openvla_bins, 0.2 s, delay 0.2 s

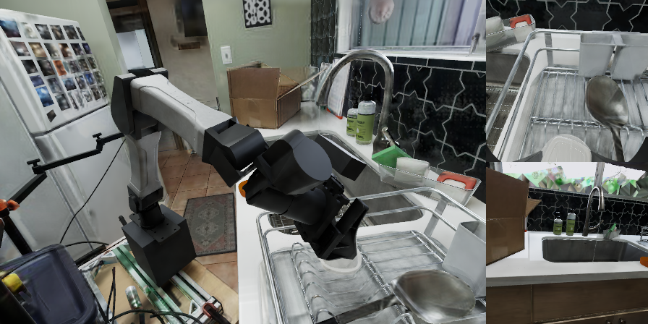R 166 136 410, 88 35 33, 17 42 -89, 54. Camera 687, -13 -89 -43

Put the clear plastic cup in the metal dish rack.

129 133 131 129 127 128 163
